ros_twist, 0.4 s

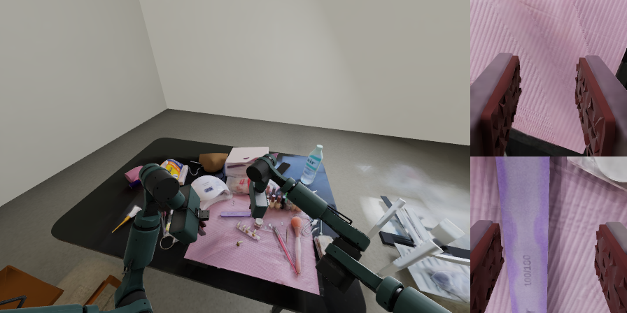R 558 -78 50, 0 13 -99, -100 -1 0, 32. L 440 108 126, 3 -31 -95, -100 -10 0, 20. Base. Camera 156 0 654, 79 -1 -61, -1 -100 0

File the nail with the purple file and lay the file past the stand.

right_twist: {linear: {x: -0.102, y: -0.100, z: 0.122}, angular: {x: 0.00, y: 0.00, z: -0.02}}
right_gripper: {position: 0.030}
left_twist: {linear: {x: 0.000, y: 0.000, z: 0.000}, angular: {x: 0.00, y: 0.00, z: 0.00}}
left_gripper: {position: 0.020}
cmd_vel: {linear: {x: 0.000, y: 0.000}, angular: {z: 0.000}}
